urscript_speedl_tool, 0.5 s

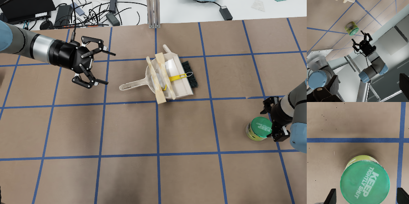R 388 734 228, 0 100 0, 3 0 -100, 88. L -151 505 340, 94 27 -21, 33 -57 75, 88. Camera 824, -4 91 41, 100 5 0

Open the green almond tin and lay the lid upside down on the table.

speedl(in_tool([-0.001, -0.002, 0.020, 0.00, 0.00, 0.00]), a=5) # right
rq_move(1) # right
speedl(in_tool([0.000, 0.000, 0.000, 0.00, 0.00, 0.00]), a=5) # left
rq_move(1) # left
